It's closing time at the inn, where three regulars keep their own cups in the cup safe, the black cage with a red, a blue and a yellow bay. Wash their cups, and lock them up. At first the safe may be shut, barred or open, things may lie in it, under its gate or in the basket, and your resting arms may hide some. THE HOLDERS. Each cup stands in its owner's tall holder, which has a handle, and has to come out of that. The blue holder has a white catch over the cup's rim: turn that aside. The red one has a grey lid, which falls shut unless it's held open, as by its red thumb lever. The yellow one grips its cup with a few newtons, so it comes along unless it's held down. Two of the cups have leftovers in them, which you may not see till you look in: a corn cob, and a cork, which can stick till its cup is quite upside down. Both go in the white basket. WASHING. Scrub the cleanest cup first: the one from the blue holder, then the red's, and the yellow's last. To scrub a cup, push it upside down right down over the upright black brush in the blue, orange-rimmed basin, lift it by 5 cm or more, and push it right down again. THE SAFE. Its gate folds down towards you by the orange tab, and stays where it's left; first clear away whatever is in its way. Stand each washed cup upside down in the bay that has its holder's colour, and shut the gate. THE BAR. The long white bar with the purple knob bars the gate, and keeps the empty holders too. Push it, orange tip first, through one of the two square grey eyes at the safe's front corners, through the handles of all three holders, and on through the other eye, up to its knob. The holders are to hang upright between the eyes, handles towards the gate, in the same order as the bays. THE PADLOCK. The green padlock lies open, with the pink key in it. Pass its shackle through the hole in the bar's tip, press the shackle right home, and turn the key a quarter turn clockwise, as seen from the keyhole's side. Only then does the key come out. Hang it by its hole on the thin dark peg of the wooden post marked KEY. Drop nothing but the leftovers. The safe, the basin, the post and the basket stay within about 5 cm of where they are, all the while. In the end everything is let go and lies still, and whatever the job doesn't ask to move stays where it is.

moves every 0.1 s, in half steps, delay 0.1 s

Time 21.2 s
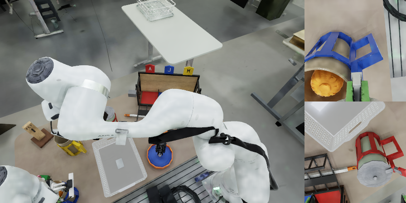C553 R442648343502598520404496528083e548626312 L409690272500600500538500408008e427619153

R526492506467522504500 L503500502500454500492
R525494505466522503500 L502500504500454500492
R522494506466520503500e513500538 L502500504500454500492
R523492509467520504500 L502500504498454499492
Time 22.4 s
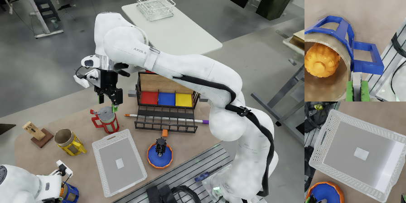C553 R456643349486587452427523564083e567618331 L409690272499600500584500446009e438618156

R523494504467520504500
R525494505467522504500
R522496506468520507500
R522498506469518510500
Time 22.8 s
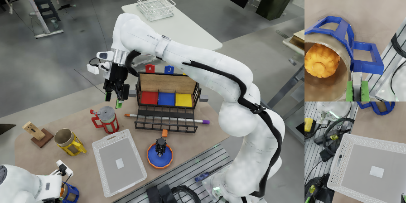C553 R461641351472570434437538567083e577613331 L409690272499600500584500446009e438618156

R524506507470516515500
R521514508470514520500
R523516509472514521500
R520516509471514522500
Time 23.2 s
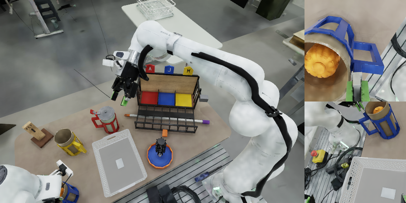C553 R465642354459552425438544565083e584609328 L409690272500600500584500446009e438618156

R520514509473514523500
R521516508473512523500
R521514508473512523500
R520514509471512522500
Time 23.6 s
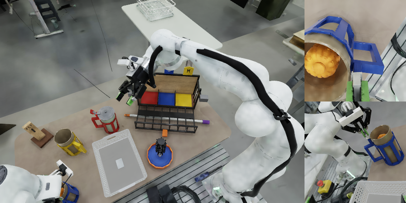C553 R469645357443524421436547561083e589606326 L409690272500600500584500446008e438618156

R523514511471514522500
R523512509471512522500
R523512509473512523500
R522512510473512523500
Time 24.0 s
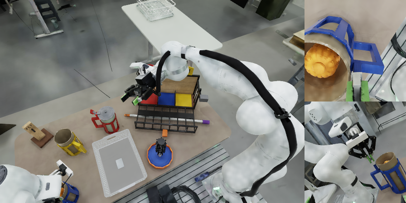C553 R473647360435500424434549557083e591606327 L409690272500600500584500446008e438618156

R519512511472512521500
R518512508476510518500
R514508504483508513500
R512504503487506511500
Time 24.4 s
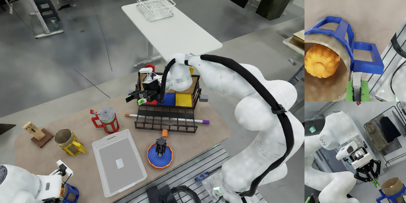C553 R476650362430477432432549554083e592607330 L409690272500600500584500446008e438618156

R510502503487506511500
R511506504486506513500
R511508504487504511500
R510506503491504508500
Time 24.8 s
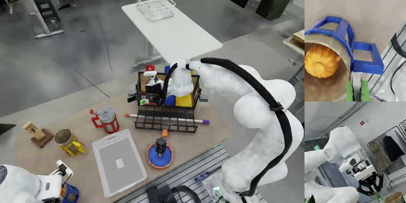C553 R478651364429465438430549552083e592608332 L409690272500600500584500446008e438618156

R507502504491504508500
R507500500493502505500
R504502498
hold
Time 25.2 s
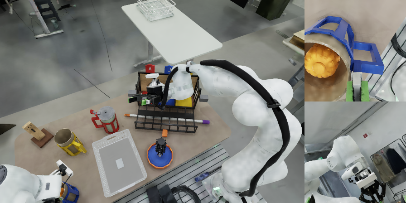C553 R479652365430458442429549551083e592609334 L409690272500600500584500446008e438618156

R502498497
R502498497
R502498497
hold
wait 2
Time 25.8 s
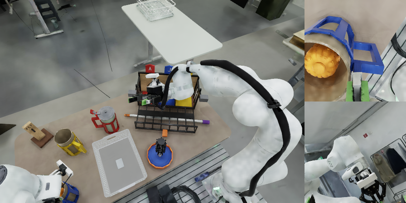C553 R480652364430459442429549551083e592609334 L409690272500600500584500446008e438618156

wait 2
L500500500500500500526
L500500500500500500526
L500500500500500500525
L500500500500500500517
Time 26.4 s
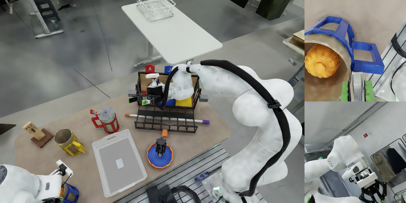C553 R480652364430459442429549551083e592609334 L409690272500600500584500446025e438618156

L499484502500502500508
L495468504
L481440517499504497500
L468424528498508496500
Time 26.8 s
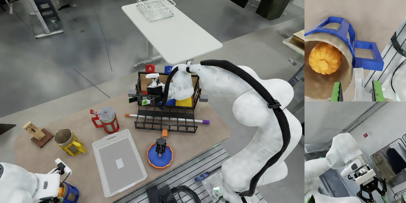C553 R480652364430459442429549551083e592609334 L408684273500600501583500444034e437616159

L456436539496512495500
L455458541495514497500
L472484528497510498500
L477506524497508498500
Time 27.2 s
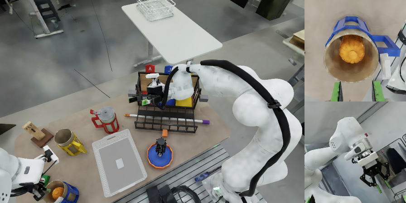C553 R480652364430459442429549551083e592609334 L399674281502600498578497438034e433609169

L476524521499508497500
L475526523
L483522518501504498500
L490516510500506500500
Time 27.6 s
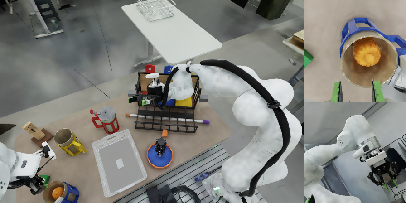C553 R480652364430459442429549551083e592609334 L395678285504600497576495435034e430606174

L486520513
L488518512498504499500
L492514509
L494508506
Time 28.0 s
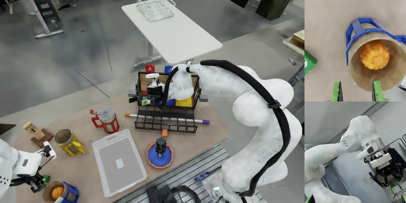C553 R480652364430459442429549551083e592609334 L393682287504600495573494432034e429605177

L494508506
L494510506500502500500
L491512508
L493510508
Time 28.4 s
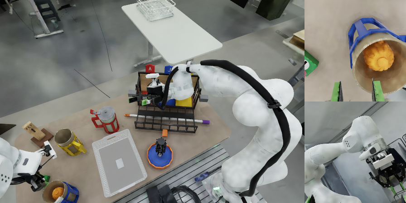C553 R480652364430459442429549551083e592609334 L392683288505600495573493432034e428604179

L498504503
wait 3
L500506500
L501514498
L503532499
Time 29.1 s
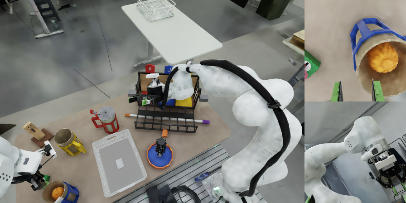C553 R480652364430459442429549551083e592609334 L391685289505600495573493432034e428604180

L503544499
L503550499
L501548498
L500536500
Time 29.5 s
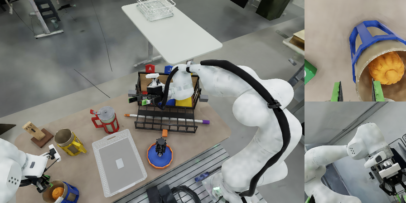C553 R480652364430459442429549551083e592609334 L392695288505600495573493432034e427604180

L502526501
L502512501
L500508500
L500504500500502500466
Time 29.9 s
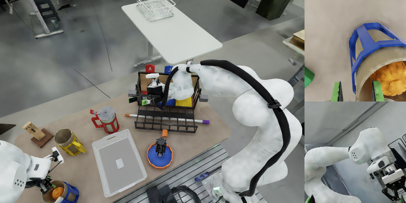C553 R480652364430459442429549551083e592609334 L392698288505600495573493432034e427603181

L500502500500502500466
L499502502500500500468
L499502502500500500477
L499502502500500500486
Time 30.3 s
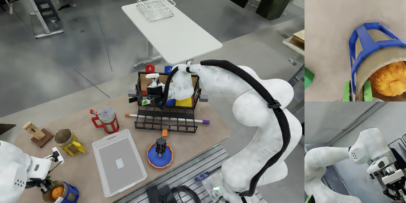C553 R480652364430459442429549551083e592609334 L392698288505600495572493431005e427603181

L500500500500500500495
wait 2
L500486500
L500472500
L501438498
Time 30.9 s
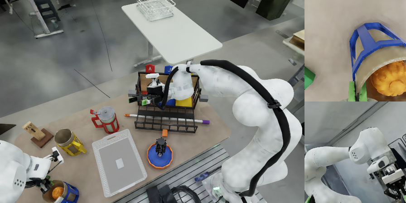C553 R480652364430459442429549551083e592609334 L392697288505600495572494431004e427603181

L502416497
L502402497
L502404497
L503410499
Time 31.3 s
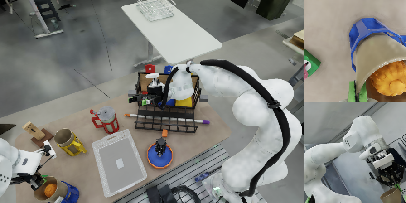C553 R480652364430459442429549551083e592609334 L392678288504600496572494431004e427604178

L504412498
L504436498
L503456499
L502484501
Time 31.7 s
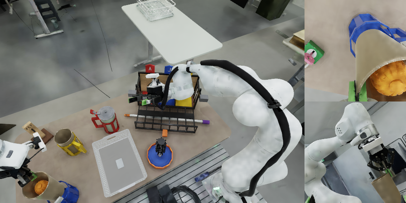C553 R480652364430459442429549551083e592609334 L392665288504600496572494431004e427604179

L503494499
L504498498
L504498498
L504498498
L504498498
L503498499
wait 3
L502484504
L505470507503500499496
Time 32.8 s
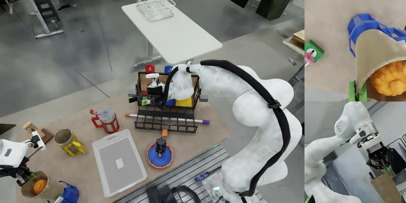C553 R480652364430459442429549551083e592609334 L392663288505600495572494431004e427604179

L515448530510504494496
L525438549518508489496
L536436574524510486496
L541440584528510484496
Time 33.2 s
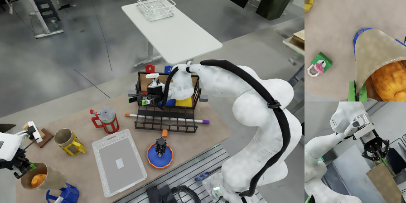C553 R480652364430459442429549551083e592609334 L397650298511599508568498427004e426603181

L546446592529512482496
L544444591529512482496
L543442590532512481496
L544440588532512481496
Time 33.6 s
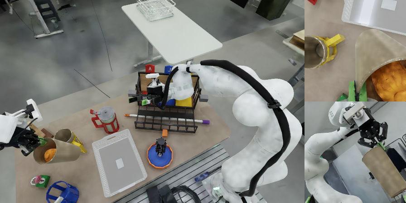C553 R480652364430459442429549551083e592609334 L407638317525593528562507422004e422602186

L543444585531512483496
L545446586529512482496
L547466571529510482496
L546480552532512481496
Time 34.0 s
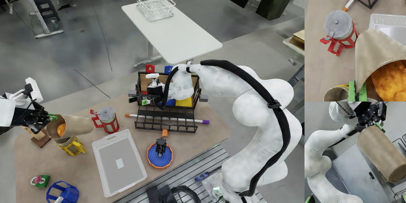C553 R480652364430459442429549551083e592609334 L417626334540580545557517419004e420601189

L550502529533512482496
L550516518533512482496
L550524513533510482496
L550520513533510480496
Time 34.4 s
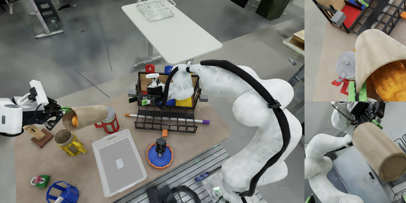C553 R480652364430459442429549551083e592609334 L428628339553562558552530420004e417602185

L549518512532512481496
L542516511528510484496
L529512510520506489496
L524508507517506491496
